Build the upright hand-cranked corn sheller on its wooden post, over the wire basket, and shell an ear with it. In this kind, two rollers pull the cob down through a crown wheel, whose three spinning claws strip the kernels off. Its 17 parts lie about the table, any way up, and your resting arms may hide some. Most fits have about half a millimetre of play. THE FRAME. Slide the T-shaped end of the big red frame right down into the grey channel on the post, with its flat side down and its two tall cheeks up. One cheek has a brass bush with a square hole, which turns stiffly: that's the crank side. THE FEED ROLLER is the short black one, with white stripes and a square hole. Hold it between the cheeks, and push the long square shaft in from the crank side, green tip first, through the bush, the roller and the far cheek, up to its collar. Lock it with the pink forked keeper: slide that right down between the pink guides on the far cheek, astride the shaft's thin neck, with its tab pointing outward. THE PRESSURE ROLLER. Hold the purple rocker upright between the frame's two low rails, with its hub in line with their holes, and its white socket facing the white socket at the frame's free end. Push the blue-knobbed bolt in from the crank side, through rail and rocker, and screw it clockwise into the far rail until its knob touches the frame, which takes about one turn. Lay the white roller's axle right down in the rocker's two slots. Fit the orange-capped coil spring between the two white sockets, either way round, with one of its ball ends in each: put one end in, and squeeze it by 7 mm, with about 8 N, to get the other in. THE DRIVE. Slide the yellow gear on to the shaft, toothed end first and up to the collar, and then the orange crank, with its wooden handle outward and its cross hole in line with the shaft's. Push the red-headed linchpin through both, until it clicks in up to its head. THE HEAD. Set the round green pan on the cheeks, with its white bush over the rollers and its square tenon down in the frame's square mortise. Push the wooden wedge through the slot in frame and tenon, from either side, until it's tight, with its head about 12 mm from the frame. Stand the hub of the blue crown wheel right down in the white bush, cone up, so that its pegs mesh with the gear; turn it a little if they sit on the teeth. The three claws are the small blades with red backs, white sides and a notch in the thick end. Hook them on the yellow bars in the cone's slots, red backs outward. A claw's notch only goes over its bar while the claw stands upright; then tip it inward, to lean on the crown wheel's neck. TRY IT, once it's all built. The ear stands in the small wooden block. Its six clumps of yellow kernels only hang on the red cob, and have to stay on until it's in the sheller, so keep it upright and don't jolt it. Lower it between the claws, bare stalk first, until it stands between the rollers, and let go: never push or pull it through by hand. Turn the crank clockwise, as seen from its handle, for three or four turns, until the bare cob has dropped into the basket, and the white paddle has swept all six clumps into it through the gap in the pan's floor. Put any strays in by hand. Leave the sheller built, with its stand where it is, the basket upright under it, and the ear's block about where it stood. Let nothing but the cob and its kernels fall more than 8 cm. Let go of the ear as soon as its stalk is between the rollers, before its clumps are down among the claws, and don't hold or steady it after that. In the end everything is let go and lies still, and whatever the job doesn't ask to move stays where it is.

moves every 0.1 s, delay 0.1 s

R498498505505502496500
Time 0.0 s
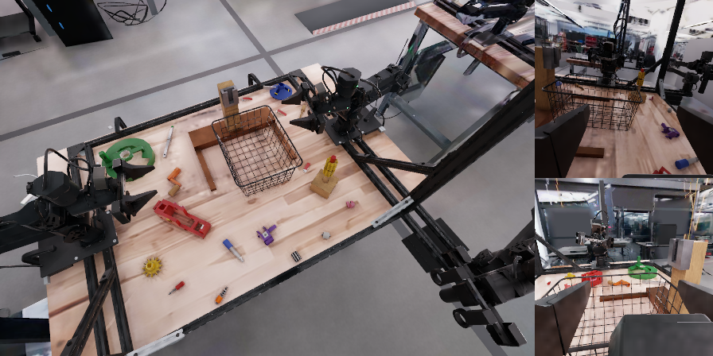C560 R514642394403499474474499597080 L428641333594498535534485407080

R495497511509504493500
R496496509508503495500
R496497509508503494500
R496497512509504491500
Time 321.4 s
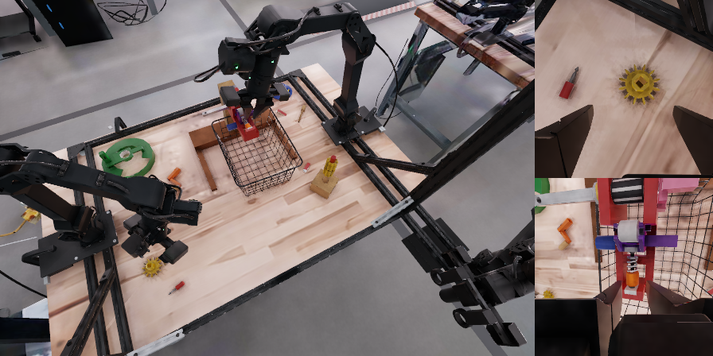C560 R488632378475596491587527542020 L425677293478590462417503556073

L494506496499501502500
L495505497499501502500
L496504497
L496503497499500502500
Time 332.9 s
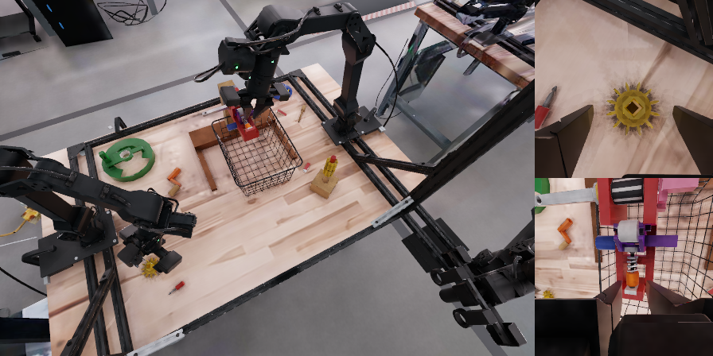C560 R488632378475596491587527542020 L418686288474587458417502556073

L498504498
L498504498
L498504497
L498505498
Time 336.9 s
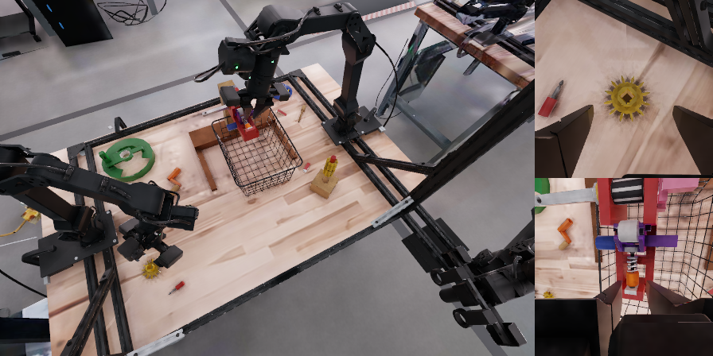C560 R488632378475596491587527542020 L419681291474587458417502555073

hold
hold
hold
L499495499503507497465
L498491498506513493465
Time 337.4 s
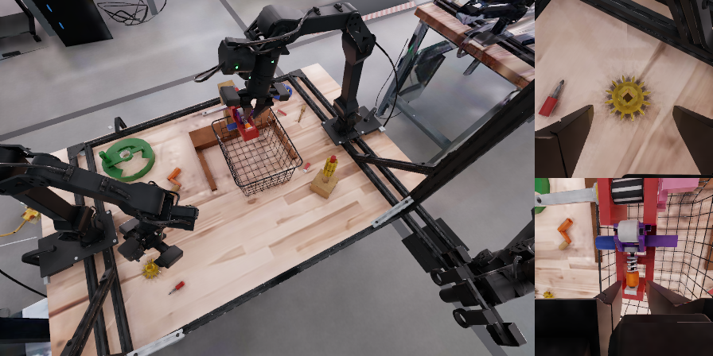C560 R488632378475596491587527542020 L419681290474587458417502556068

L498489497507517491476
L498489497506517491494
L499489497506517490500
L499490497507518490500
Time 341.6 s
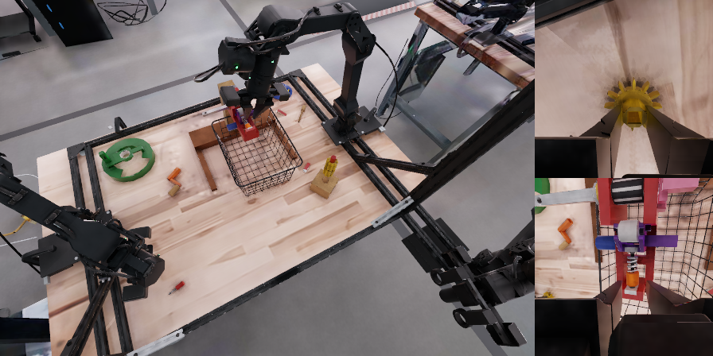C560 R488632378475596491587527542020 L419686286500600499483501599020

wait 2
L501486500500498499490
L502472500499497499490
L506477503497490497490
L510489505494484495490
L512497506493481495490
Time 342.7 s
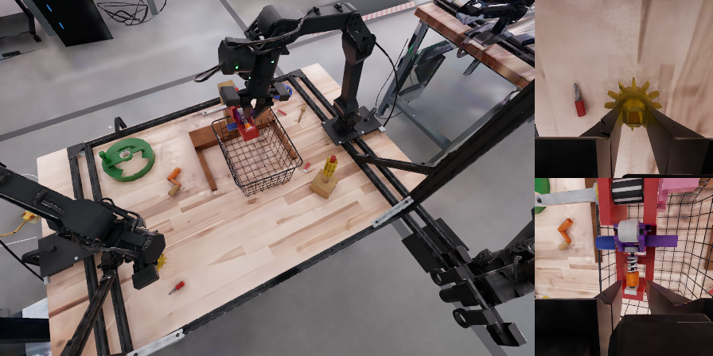C560 R488632378475596491587527542020 L425678290511599489451515586020

L512496509493482495490
L511496509493482495490
L511496510493482495490
L511496511492481495490
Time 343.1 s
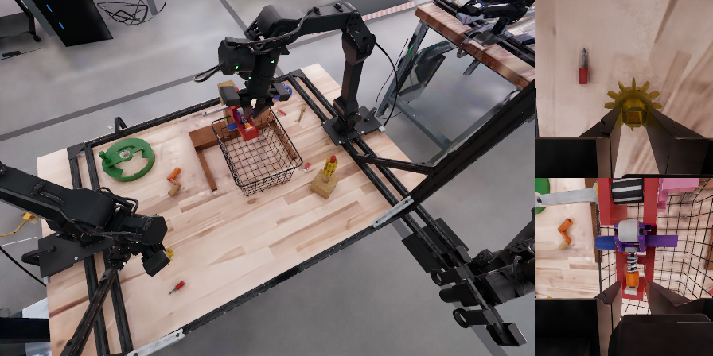C560 R488632378475596491587527542020 L429677293521597485435525572020

L511495511492481495490
L510495511492482495490
L510494512492482495490
L510494513491482495490
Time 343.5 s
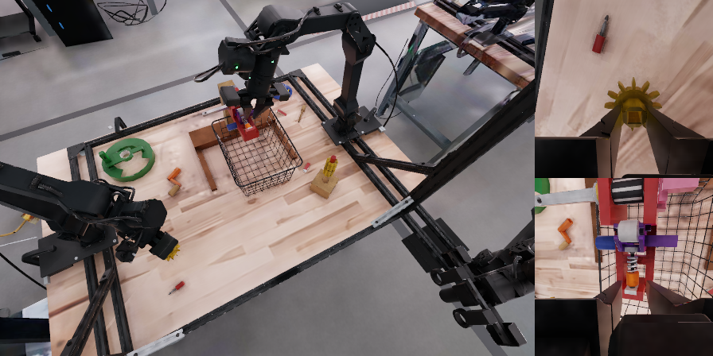C560 R488632378475596491587527542020 L433675297532593481421537550020

L510493513491482494490
L509493514491483494490
L509493515491483494490
L508493516491482494490
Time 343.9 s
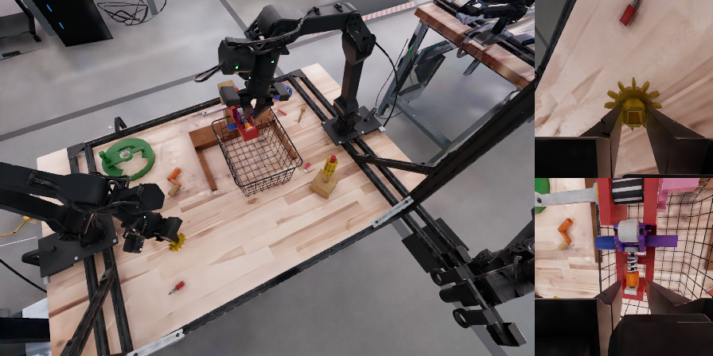C560 R488632378475596491587527542020 L437672304545587480415549521020

L508492516491482494490
L507491516491483494490
L507490517491483493490
L506491517490483493490
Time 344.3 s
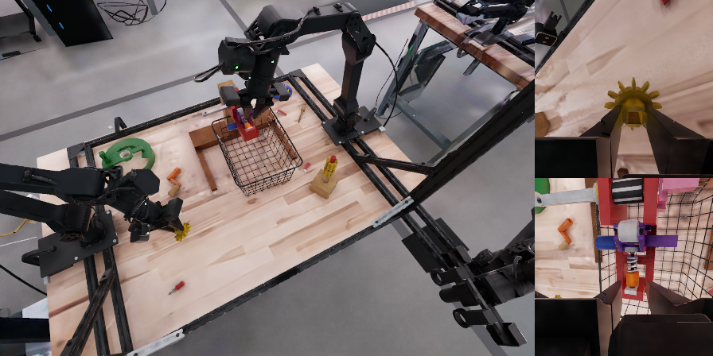C560 R488632378475596491587527542020 L440669310557580483418557494020

L505492518490484493490
L507490519490484493490
L507490520490484493490
L508489521490484492490
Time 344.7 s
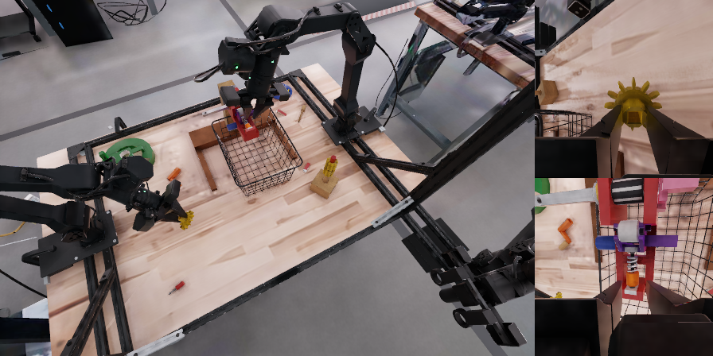C560 R488632378475596491587527542020 L443665318568572487428562468020

L509489521490484491490
L510489522490484491490
L511489523490485491490
L512489526490485491490
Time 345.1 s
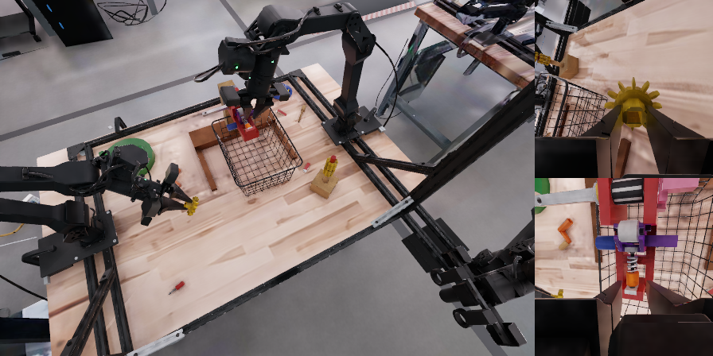C560 R488632378475596491587527542020 L446661325577563494444564448020

L512489527490485491490
L510488528489485490490
L509487529489486489490
L507488529489487489490
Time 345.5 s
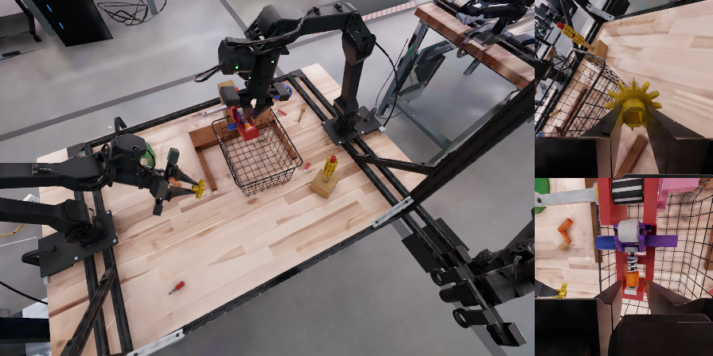C560 R488632378475596491587527542020 L451656337586551504468561427020

L506488530490487489490
L504487530490487489490
L502486532490487488490
L500486532489488487490
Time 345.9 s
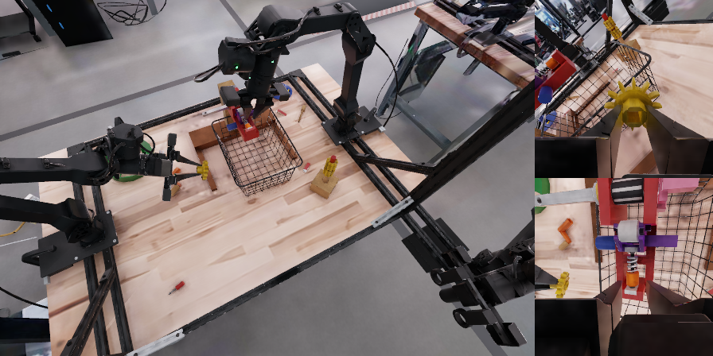C560 R488632378475596491587527542020 L453651349591538515492553416020

L498485532490489486490
L495486532490489486490
L494485533490489486490
L491486530490490487490
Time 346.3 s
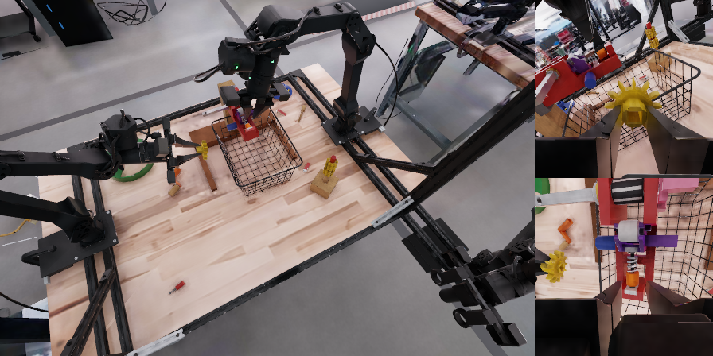C560 R488632378475596491587527542020 L452645362594523526515540410020

L491487526492492488490
L492489520494494490490
L496495511496497495490
L496497508497498496490
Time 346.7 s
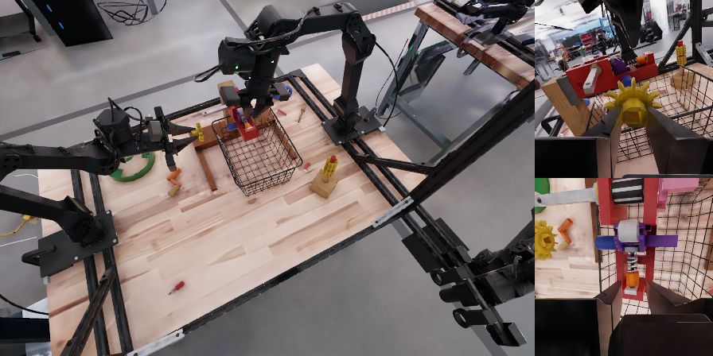C560 R488632378475596491587527542020 L449641372593512535530527409020

L495496509498498496490
L494495510498498495490
L496496508497498496490
L497498506497498496490
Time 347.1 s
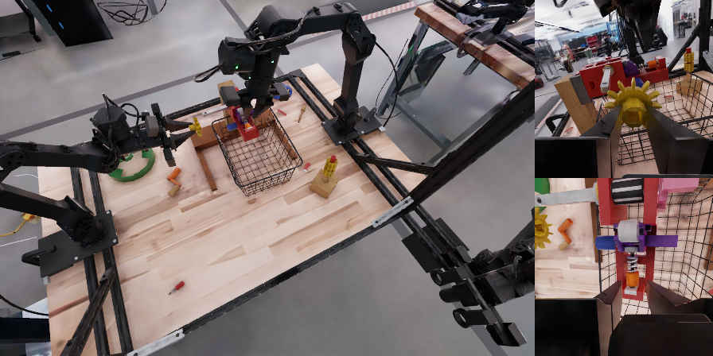C560 R488632378475596491587527542020 L447639375593508537534523409020

L497498505498499497490
L497499504499499498490
L498498504499499498490
L498498504498499498490
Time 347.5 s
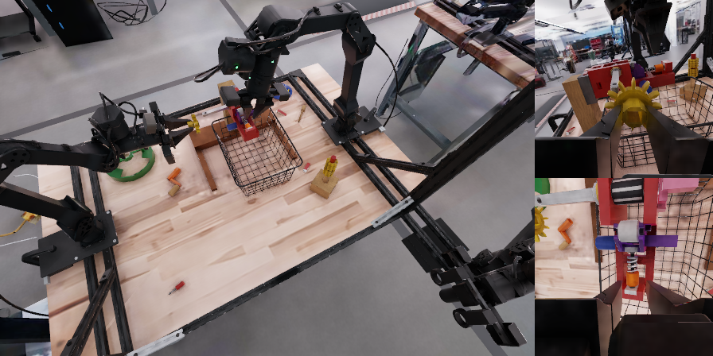C560 R488632378475596491587527542020 L446638377592505538537520409020

L498498504498499498490
L499498503
hold
hold
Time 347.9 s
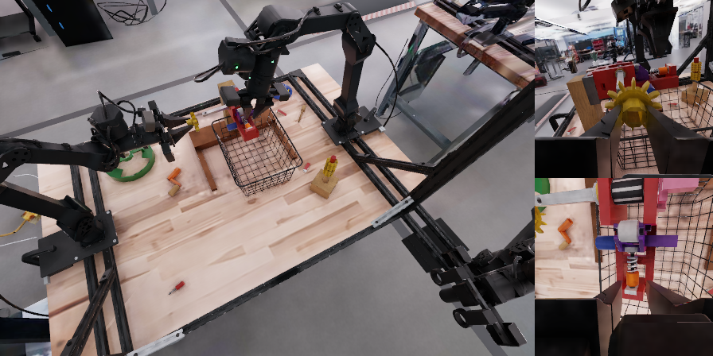C560 R488632378475596491587527542020 L445637378592503540538517409020

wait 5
L501499503500499499490
L502497505500499498490
L502498507499499498490
L502498505499499498490
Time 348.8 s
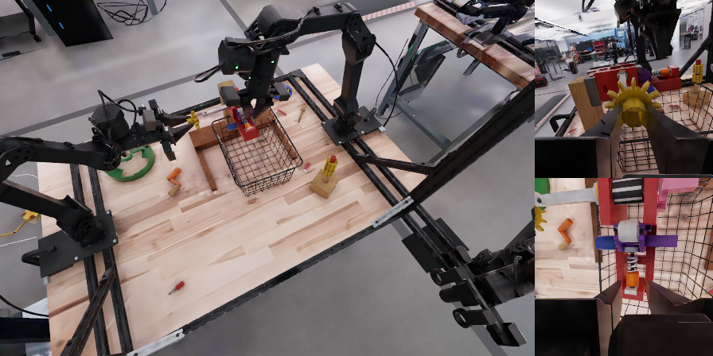C560 R488632378475596491587527542020 L446637380592502540539516409020

L502499505499499498490
L502499505
L501499504499499498490
L501498503
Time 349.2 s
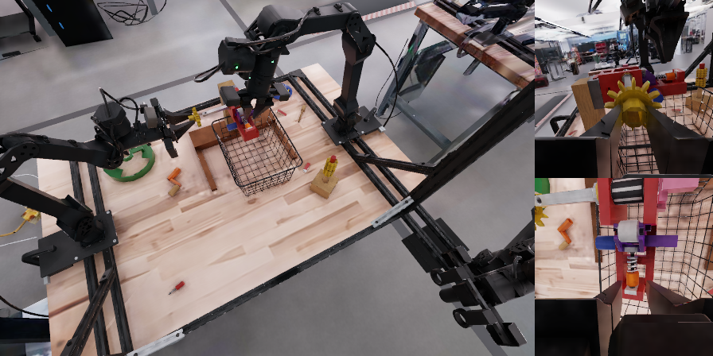C560 R488632378475596491587527542020 L447636381591501541540514410020

hold
hold
hold
hold
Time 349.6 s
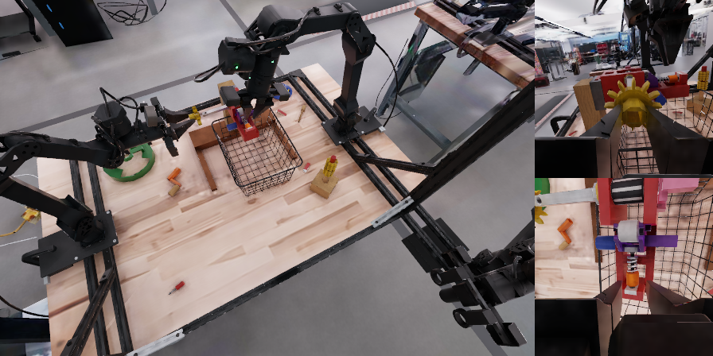C560 R488632378475596491587527542020 L447636382591500542541513410020

L502501501
L503501502
L504500503
L503500503499500500490
L501499501
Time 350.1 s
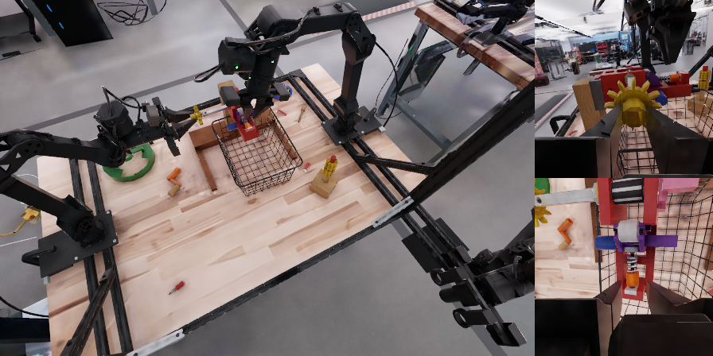C560 R488632378475596491587527542020 L448636383591500542541512410020

L500499500
hold
L500498501
hold
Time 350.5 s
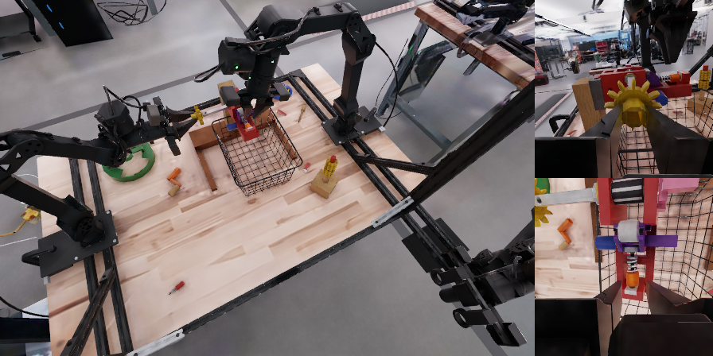C560 R488632378475596491587527542020 L448636383591501542541512410020

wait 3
L502499501
L504501501499500499490
L505501502
L503500502
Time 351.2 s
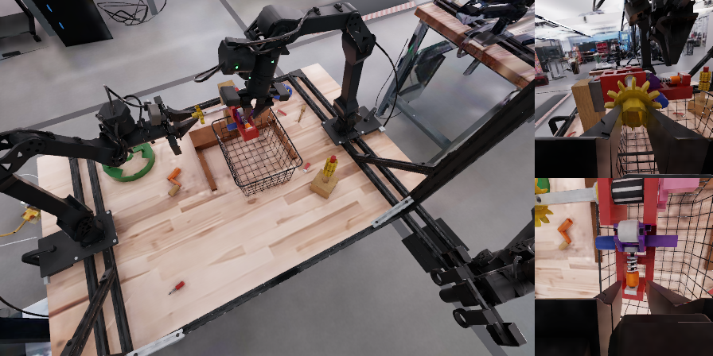C560 R488632378475596491587527542020 L449636384591500542541511410020

hold
hold
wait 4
L505500502
L510501505
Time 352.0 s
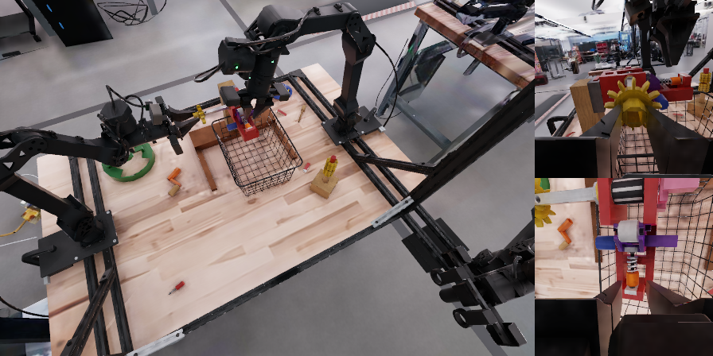C560 R488632378475596491587527542020 L450636384591500542541511410020

L512499506
L512499506
L512499506
L512500506
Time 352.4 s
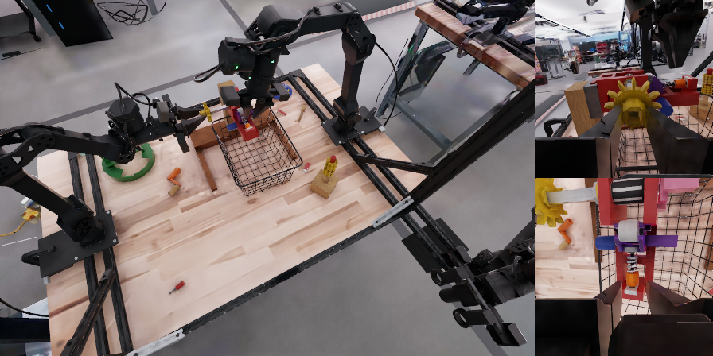C560 R488632378475596491587527542020 L455636386591500542541511410020

L512500506
L513499506
L512500507
L511499506
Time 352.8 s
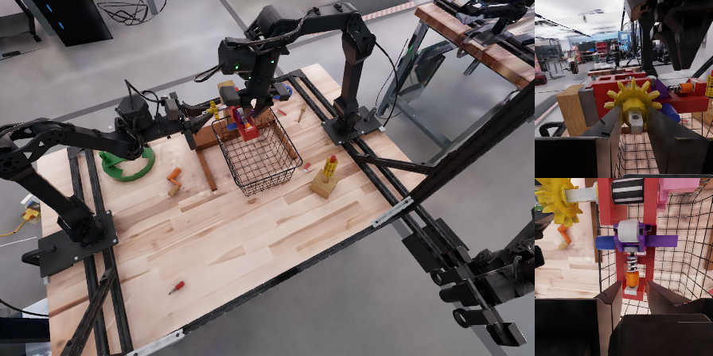C560 R488632378475596491587527542020 L460636388591500541541511409020

L507500504
L505500503
L506500503
L506500503499500499490
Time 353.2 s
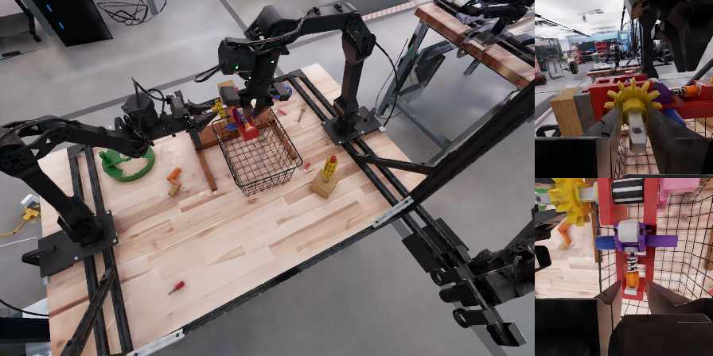C560 R488632378475596491587527542020 L463636390591500541541511409020

L504500503
L502500502
L503501503
L504500503
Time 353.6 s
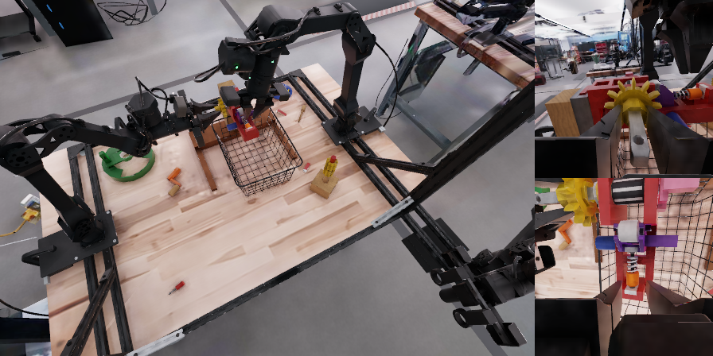C560 R488632378475596491587527542020 L465636391591500541541510409020

L504499503
L502500502
hold
hold
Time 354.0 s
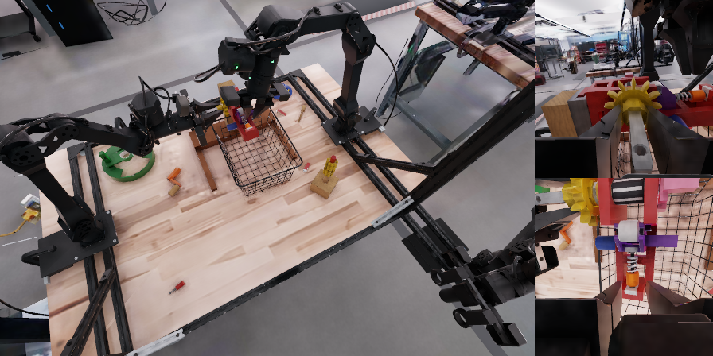C560 R488632378475596491587527542020 L466636391591500541541510409020

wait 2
L500501501500500500514
L500500501500500500510
L500500501500500500508
hold
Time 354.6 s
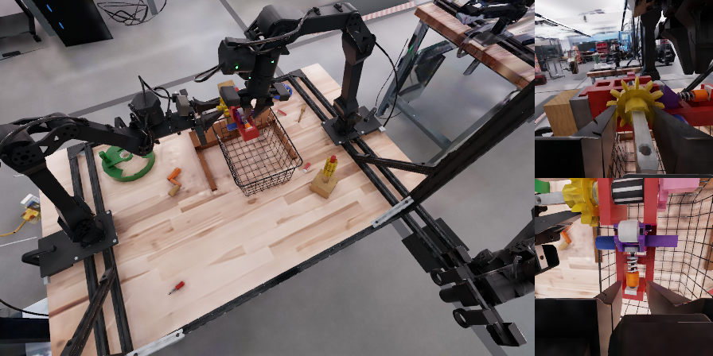C560 R488632378475596491587527542020 L466636392591500542541510410029

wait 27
L490501495500500501509
L481501490500500501509
L478494489496498502506
L481483489491496503500
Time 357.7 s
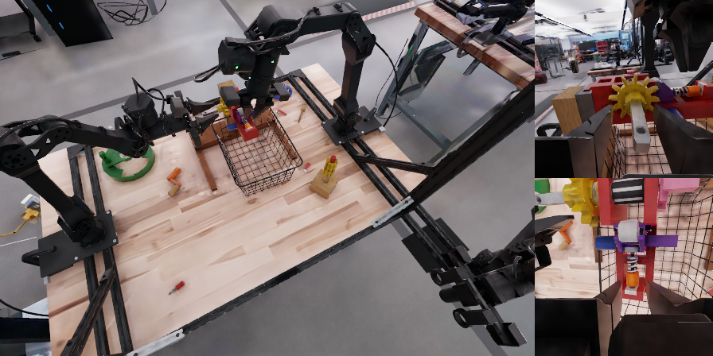C560 R488632378475596491587527542020 L461636390591501542542510410037

L481476486488494505500
L480477484486492507500
L478479480488492507500
L475482479490493506500
